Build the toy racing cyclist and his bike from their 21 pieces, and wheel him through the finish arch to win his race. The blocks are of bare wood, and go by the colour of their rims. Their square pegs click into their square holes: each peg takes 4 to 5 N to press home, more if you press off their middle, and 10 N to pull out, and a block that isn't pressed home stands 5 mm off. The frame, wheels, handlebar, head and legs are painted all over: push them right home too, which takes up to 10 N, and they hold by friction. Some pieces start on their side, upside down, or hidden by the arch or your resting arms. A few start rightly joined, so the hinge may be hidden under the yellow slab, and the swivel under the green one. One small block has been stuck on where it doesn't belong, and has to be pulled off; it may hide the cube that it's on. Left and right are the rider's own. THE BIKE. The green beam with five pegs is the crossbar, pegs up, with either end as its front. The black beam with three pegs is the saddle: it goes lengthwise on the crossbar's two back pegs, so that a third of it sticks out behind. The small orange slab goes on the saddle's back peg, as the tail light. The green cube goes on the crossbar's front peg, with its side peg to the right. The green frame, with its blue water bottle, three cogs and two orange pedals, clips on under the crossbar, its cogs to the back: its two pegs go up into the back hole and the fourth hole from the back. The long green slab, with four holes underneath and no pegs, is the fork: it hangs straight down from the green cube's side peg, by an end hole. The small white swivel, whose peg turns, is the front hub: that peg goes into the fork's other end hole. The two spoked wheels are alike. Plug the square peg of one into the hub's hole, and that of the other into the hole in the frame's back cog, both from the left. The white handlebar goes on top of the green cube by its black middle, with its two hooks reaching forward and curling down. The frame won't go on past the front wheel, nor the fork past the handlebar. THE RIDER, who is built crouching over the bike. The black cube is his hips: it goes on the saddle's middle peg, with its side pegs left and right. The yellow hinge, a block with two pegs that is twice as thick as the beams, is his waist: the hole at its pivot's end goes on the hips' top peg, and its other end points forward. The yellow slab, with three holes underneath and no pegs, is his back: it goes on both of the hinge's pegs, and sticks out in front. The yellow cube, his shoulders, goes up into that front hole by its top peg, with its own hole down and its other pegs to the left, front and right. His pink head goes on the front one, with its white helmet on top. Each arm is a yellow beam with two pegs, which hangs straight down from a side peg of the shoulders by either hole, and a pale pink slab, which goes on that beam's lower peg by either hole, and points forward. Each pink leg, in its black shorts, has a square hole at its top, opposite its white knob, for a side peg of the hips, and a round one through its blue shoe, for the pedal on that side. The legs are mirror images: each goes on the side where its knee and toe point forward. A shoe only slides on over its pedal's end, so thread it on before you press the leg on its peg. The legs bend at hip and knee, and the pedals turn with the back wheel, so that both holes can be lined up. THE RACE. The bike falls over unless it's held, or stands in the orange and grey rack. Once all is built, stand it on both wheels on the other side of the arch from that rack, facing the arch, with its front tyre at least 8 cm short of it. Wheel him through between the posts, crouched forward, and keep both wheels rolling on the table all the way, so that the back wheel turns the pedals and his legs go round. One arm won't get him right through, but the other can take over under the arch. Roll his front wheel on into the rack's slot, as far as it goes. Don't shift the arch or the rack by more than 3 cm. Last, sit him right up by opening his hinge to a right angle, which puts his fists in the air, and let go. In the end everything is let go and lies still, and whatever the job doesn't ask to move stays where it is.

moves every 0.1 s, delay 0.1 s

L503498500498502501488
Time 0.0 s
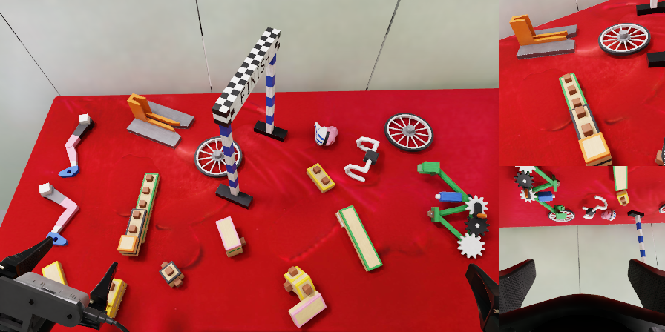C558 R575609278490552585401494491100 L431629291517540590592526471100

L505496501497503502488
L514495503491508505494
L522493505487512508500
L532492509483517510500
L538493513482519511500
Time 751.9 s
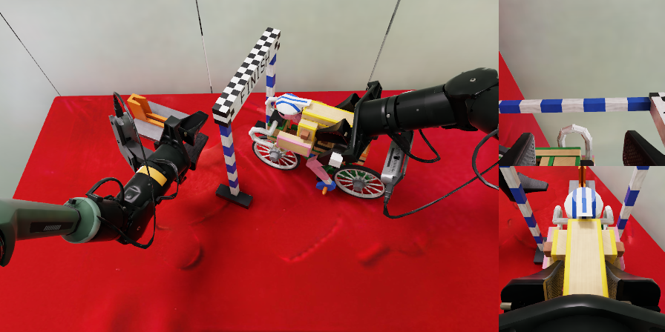C558 R525624347428560535542497591037 L472627352550516585516402509051

R476502513
R476502513500501500500
R475502514501501500500
R475502514
R475502514501501500500
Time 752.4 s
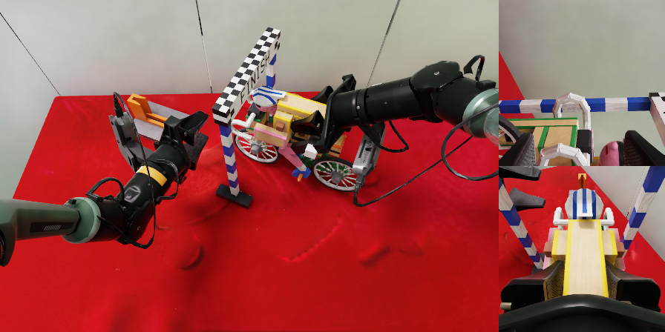C558 R515624352427558535542497591037 L472627352550516585516402509051

R475502514
R476501514501501501500
R476501513
R477501513
R477501512
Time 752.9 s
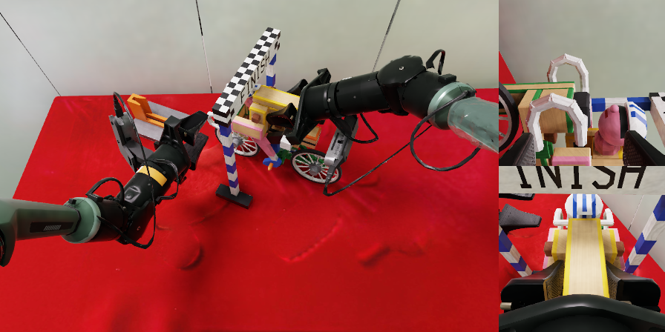C558 R505624357426556536542498591037 L472627352550516585516402509051

R480501511
R483501510501500499500
R487501508
R489501506
R492501504
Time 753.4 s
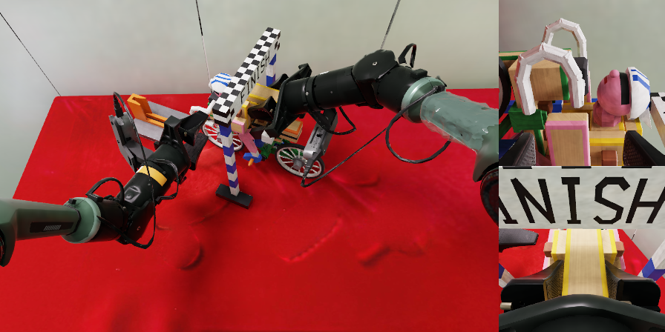C558 R497624360425555536542499591037 L472627352550516585516402509051

R494501503
R496502502
R498502502
R499502501
hold
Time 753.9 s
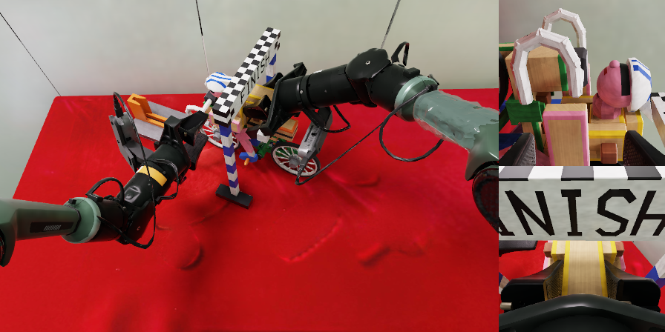C558 R495624361425555536542499591037 L472627352550516585516402509051

hold
hold
hold
hold
hold
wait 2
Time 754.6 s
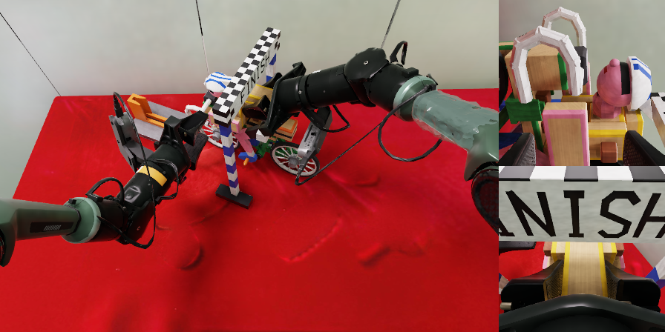C558 R495624361425556536542498591037 L472627352550516585516402509051

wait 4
L502501501500501499500
L503502502499501498500
L507505506498501496500
L511508509497502493500
L514509513497502494500
L515507515497502495500
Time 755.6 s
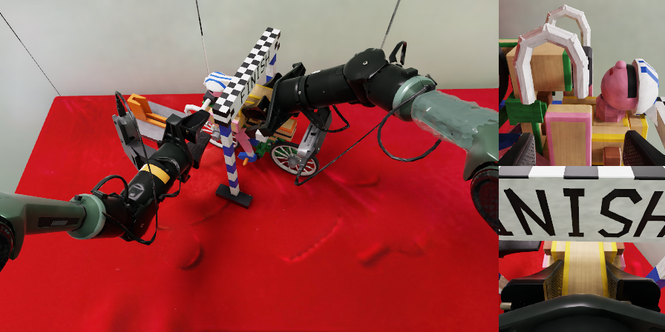C558 R495625361426556536542498591037 L474628354551515584511401511051

L515505516499502497500
L515505515
L512507511
L509507507
L506506504
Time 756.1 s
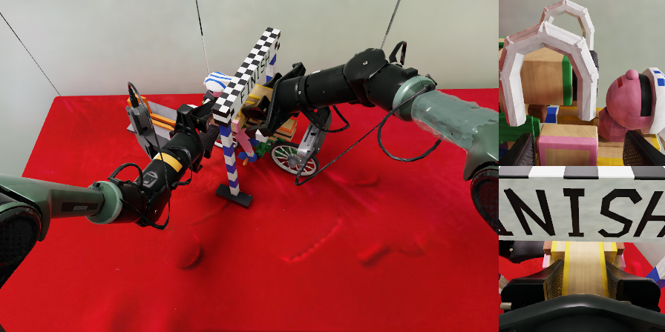C558 R495625361426556536542498591037 L478628360552513584508401510051

L504506502
L503505501
L503505500
L503505500
L503505500
L503505500
L503505500
L503504501
L502502500
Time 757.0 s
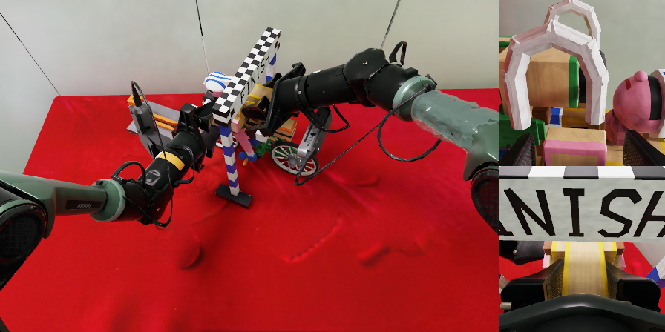C558 R495625361426556536542498591037 L479630360553514584508401512051

hold
L501500500499501500495
L501500500500500500495
L500500500500500500495
L500499500500500500495
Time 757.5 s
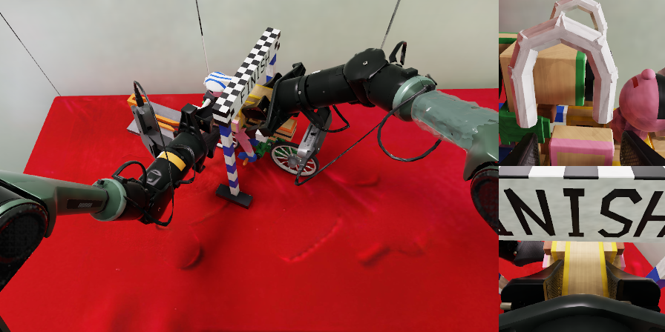C558 R495625361426556536542498591037 L479630360553515583509401513047

L499499501500500500495
L499499501500500500495
L499499501500500500495
L499499501501500500495
L499498501501500500495
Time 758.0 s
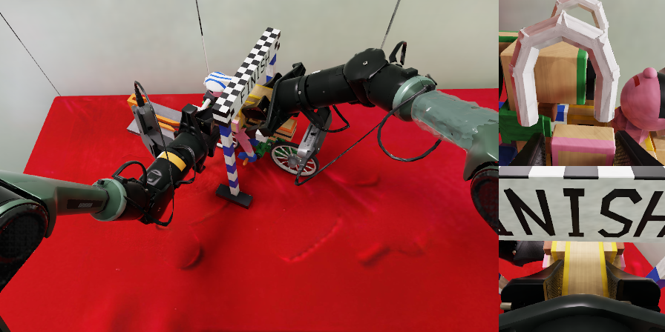C558 R495625361426556536542498591037 L480630360553516583509401513039

L499498501501500500495
L499499501500499500495
L498499501500499500495
L498499501500499500495
L499499500500500500495
